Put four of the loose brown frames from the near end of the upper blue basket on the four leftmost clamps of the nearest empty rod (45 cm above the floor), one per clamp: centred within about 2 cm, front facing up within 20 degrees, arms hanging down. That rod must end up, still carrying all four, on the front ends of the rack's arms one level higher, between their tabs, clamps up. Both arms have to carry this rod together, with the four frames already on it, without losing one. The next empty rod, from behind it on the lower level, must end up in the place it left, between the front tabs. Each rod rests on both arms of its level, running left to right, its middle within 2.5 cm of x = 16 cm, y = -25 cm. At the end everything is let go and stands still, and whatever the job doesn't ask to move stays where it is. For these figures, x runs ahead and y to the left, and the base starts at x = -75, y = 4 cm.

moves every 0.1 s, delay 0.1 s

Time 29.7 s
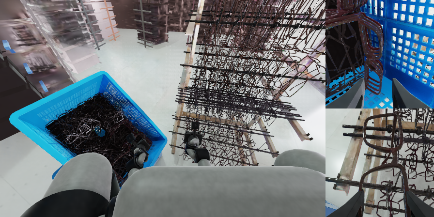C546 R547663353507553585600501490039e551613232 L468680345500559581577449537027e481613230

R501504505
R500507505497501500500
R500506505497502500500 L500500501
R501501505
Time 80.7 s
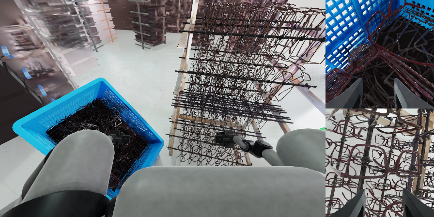C546 R591671347461578550500446584036e608586250 L439672347537580548500552414030e426589248

B496482492
B496482492
B496481492
B495481492
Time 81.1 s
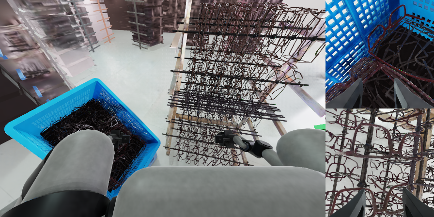C546 R589672347462578550501446584036e606587249 L438673348538580548499552414030e424590249

B495481492
B495481492
B495482492
B496482492
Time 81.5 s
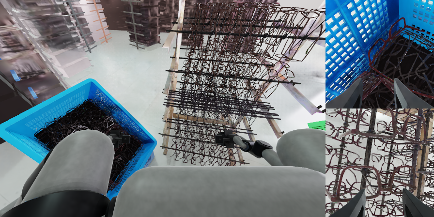C546 R590674344461578550500446584036e607589247 L438675344537580548500552414030e425592245

B496482492
B496482492
B496481492
B495481492
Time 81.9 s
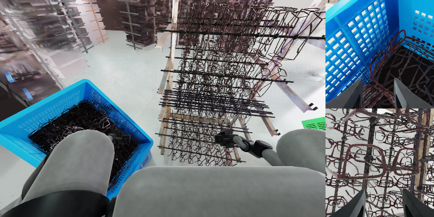C546 R587672349461578550501446584036e604587251 L435673349537580548500552414030e422589249

B495481493
B495482493
B495482492
B496482492
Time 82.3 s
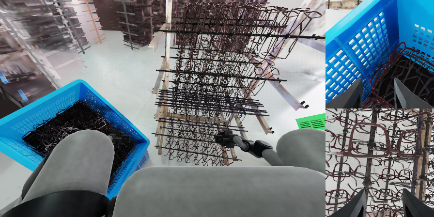C546 R592668346462578550501446584036e608584249 L440670347538580548499552414030e426586248

B496482492
B496481492
B496481492
B495481492
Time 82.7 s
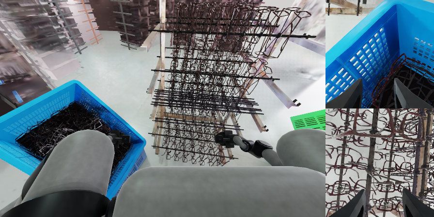C546 R588675347462578550502446584036e603590250 L436676349538580547499552414030e421593250

B495481492
B495482492
B495482492
B496482492
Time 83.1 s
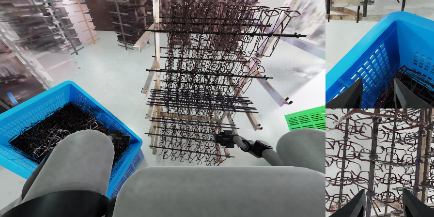C546 R587668351461578550500446584036e604583253 L435669351537580548500552414030e422585251

B496482492
B496481492
B496481493
B495481493
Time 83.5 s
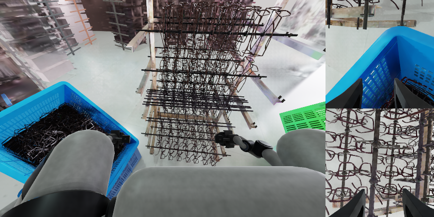C546 R589672346462578550501446584036e605587248 L437673348538580547499552414030e423590248

B495481492
B495481492
B495482492
B496482492
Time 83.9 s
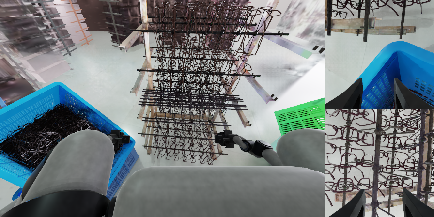C546 R590671346462578550501446584036e606586248 L439672348538580547499552414030e425588248

B496482492
B496481492
B496481492
B495481492
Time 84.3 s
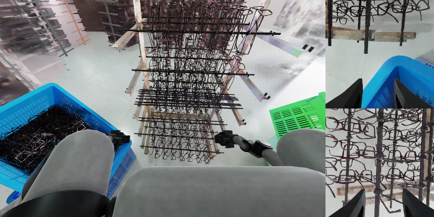C547 R592673345462578550501446584036e608588248 L440674347538580547499552414030e426591248

B495481492
B495482492
B496482492
B496482492
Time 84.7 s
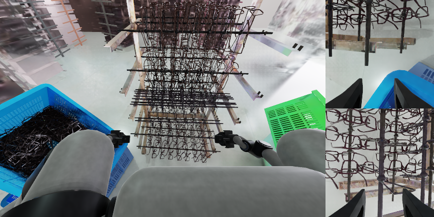C546 R595673346462578550501446584036e611588249 L443674348538580547499552414030e429591249

B496481492
B496481492
B495481492
B495481493
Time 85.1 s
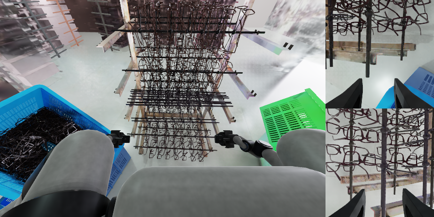C546 R591672346462578550501446584036e608587248 L439673347537580548499552414030e426590247

B495481492
B496481492
B496481492
B497486495
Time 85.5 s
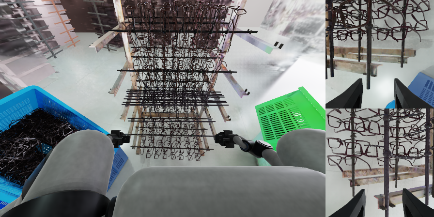C546 R595672345462578550501446584036e611588248 L443674346537580548499552414030e429590246

B497491497
hold
hold
hold
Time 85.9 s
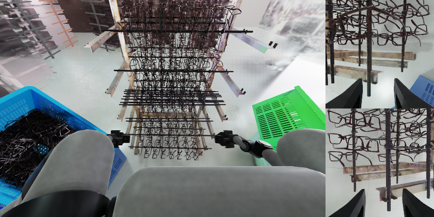C546 R591673345461578550500446584036e608589248 L439675345537580548500552414030e427591245

hold
R498506501509500500500 L502506501509500500500
R497513502517499500500 L504513503517500500500
R495520500519500501500 L507519501519500498500
R493519501519500502500 L510518501518501498500
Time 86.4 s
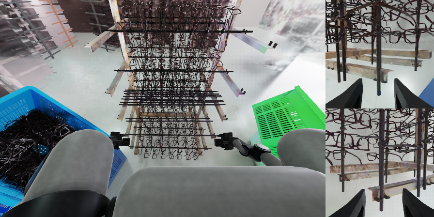C546 R592677345462570560498434576036e604592249 L439678346536571560499565424030e430594247

R492514506520500502500 L509514506519500498500
R493511509521500502500 L508510510521500498500
R492511509521500502500 L509512508521501498500
R491508510518502501500 L512511508518500499500
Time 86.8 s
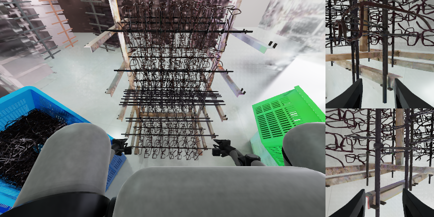C546 R591686344461552576498417556036e594600256 L440686345537553576498583444030e439601254

R491508509514500503500e470549488 L507507510513500498500
R488519496508501502500e475550478 L509513504510499499500e524549480
R490528486504501503500 L507521495508501499500e516544482
R492524488505498504500 L506517495505501498500
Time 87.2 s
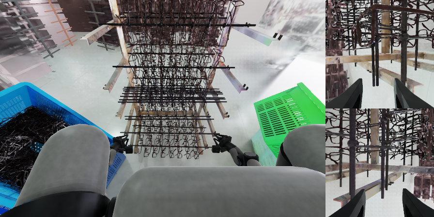C547 R590681353462537585498408539036e584609259 L442681354537537585498592460030e448609258

R498517494506501501500 L506515499506500499500
R502514496507502500500 L500512501507499500500
R501518492506500502500 L499512499506501499500
R499520491505502502500 L501514499506499500500
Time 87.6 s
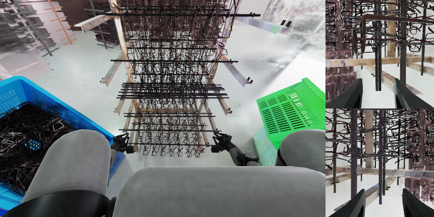C546 R588668354460529587498405531036e583605253 L444669353538529587499595468030e450606252

R499516493505501502500 L500513500506499500500
R500515493505500502500 L499513499506500499500
R502515492505499502500 L498510499504501499500
R499517493505501501500 L501511501506499500500
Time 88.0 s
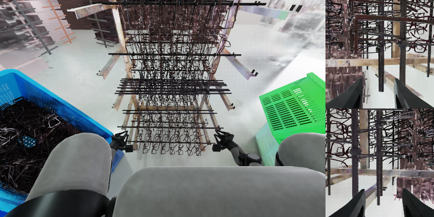C546 R584661351460522589499403523036e578607246 L441661351539522589500597476030e448607245

R499517493505501501500 L502514500508500500500
R500517493506500502500 L500513498505500500500
R500517495505502502500 L500512500506499500500
R499515495505502502500 L501510501506499500500
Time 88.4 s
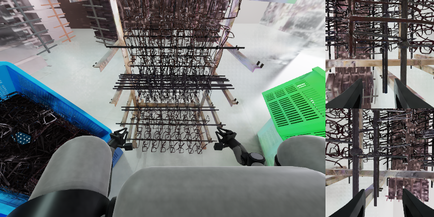C546 R587651349460515590498401516036e580605241 L444651349539516591499599483030e452606240

R498514494505500502500 L500511499507501499500
R501514493506499502500 L497508498505501499500
R500515495505501502500 L500509501507499499500
R498515495505501502500 L503511501507499500500
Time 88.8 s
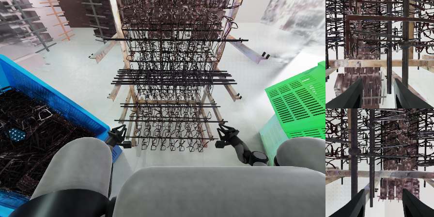C546 R588647352460509591498400509036e578610242 L445647354540509591499600491030e453610242

R499515493505500502500 L501512499507500500500
R502513493506499502500 L496508498505501500500
R501525501505500502500 L499518506504501499500
R497535508500501502500 L502531513503500500500
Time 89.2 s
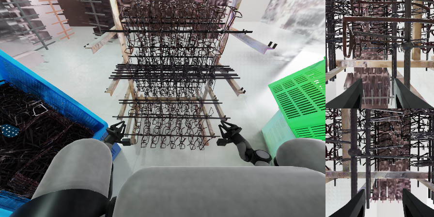C546 R586637352459502591499400502036e576609241 L444637353540502592500600498030e454609240

R498528506503500502500 L502525510
R500512505505500500500 L501511505503500500500
R502509511504500500500 L499511510
R502514517 L499517516
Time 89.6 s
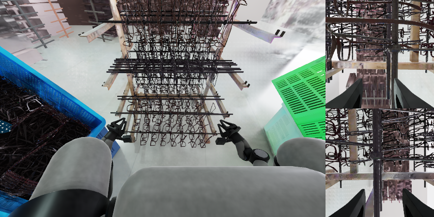C546 R585635352458501591500400501036e575607241 L444632354540500592500600500030e454608241

R501512518e504517515 L501519517e497518515
R501508512 L498508512
R501507509 L499507511
R501503509 L499505511
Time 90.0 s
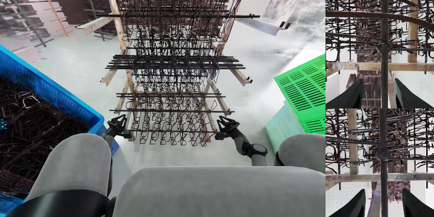C546 R584637362458500591501400500036e576610250 L443635363540499592500600501030e453610249

R501499511 L500501512
R501499510 L498499511
R501501508 L499502509
R501501507 L499502509
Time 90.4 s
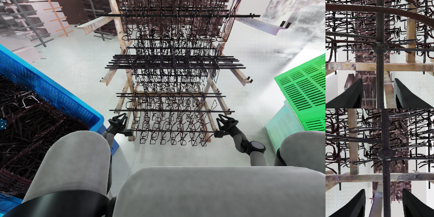C546 R584636366458500591501400500036e577609253 L443635367540501592500600500030e452609253

R501501508 L499501509
R500501507 L499500508
R501501504 L499502505
R501502501 L499501503
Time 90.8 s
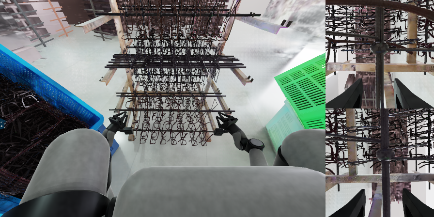C546 R584635368458499591501400500036e577609255 L443634370540500592500600500030e451609255

hold
hold
hold
hold
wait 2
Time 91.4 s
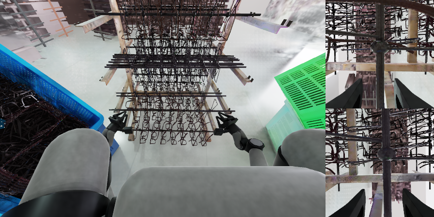C546 R584635369458499591501400500036e577608256 L443634370540500592500600500030e451608255

hold
hold
L500502500
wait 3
R499501506 L500502506
R498500513 L499502513
R497498518 L499500517
R497497519 L498498518
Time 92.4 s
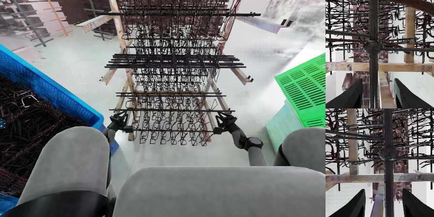C546 R584636371458500591501400500036e577608258 L443635373539501592500600498030e451608258

R497498515 L499498517
R497501513 L499502515
R497504507 L499502508
R497502503e500507500 L499499502
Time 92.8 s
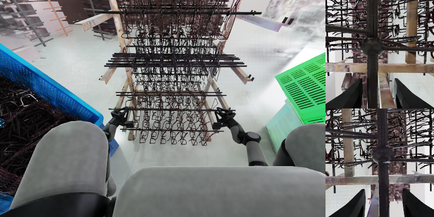C546 R584632373459499591501400499036e578605259 L443633377540502592500600498030e449604262

R498501501500500500495e500507497 L499499500502501500495e498506499
R499502499500500500495 L499500499502501500495
R499506497499500500493 L499500498501500500493
R499505497499500501493 L499499499501500500493
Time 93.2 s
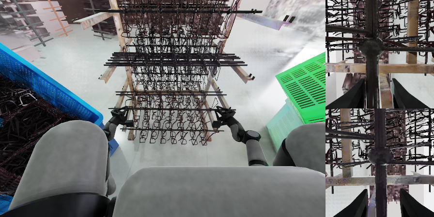C545 R586627378458498591500400498030e582602263 L446629379539501592500600499025e453601264

R499503498500500500493 L499499499501500500493
R499503498500500500493 L500499499501500500493
R500503498499500500493 L500500499500500500493
R501504498499500500493 L499501499500500500494
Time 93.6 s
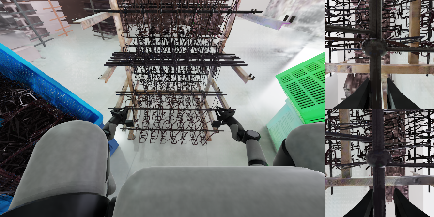C545 R586627378457498590501400498019e582602263 L446628379539500592500600500014e453601264

R501503498500500500493 L499503499500500500495
R501503499500500500494 L499503499500500500495
R501501499500500500495 L499502500500500500495
R500500500501500500495 L499502500500500500495
